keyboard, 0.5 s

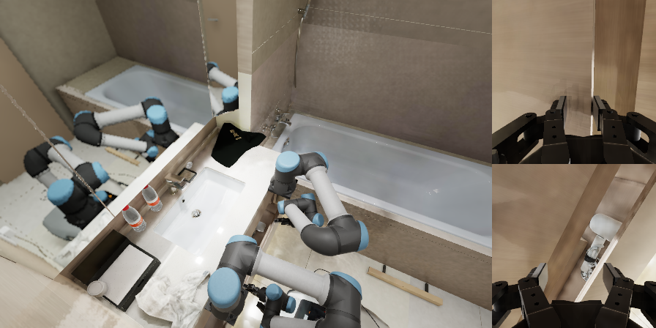R 221 1377 706, -66 68 31, 74 65 14, 60. L 9 1502 349, -77 50 39, -44 -87 23, 29. Camera 1742, 0 75 66, 100 0 0

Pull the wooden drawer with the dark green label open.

R> x1 L> d26 r1 s14
